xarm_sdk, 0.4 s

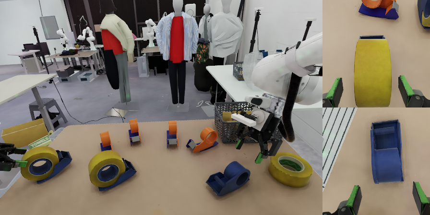R 396 -319 118, -20 40 -89, 89 46 0, 75. L 429 516 114, 48 -64 -60, -80 -60 -1, 78. Camera -93 -56 569, 89 5 -45, 2 -100 -7
right.set_servo_cartesian([395.6, -319.0, 118.1, -180.0, -26.5, 117.2])
right.set_gripper_position(781)
left.set_servo_cartesian([429.1, 516.2, 114.4, -179.5, -53.4, -53.8])
left.set_gripper_position(820)

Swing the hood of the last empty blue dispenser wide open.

right.set_servo_cartesian([395.6, -319.1, 118.3, -180.1, -26.4, 117.3])
right.set_gripper_position(779)
left.set_servo_cartesian([419.4, 526.8, 122.4, -179.8, -53.1, -53.8])
